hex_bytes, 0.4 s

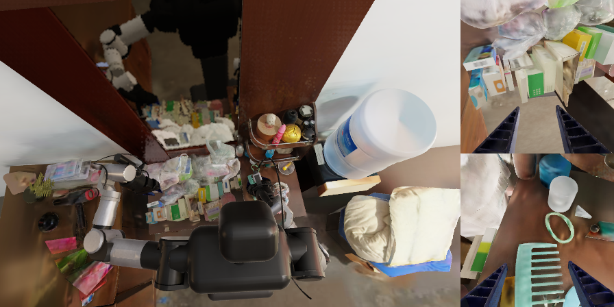R 130 1298 278, -24 70 67, 93 -3 36, 73. L -376 1160 179, 29 95 -11, 94 -26 22, 46. Camera 1331, -1 95 32, 100 1 0

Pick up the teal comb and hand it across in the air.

7B68058407FA7F38184A3800800800800800800918
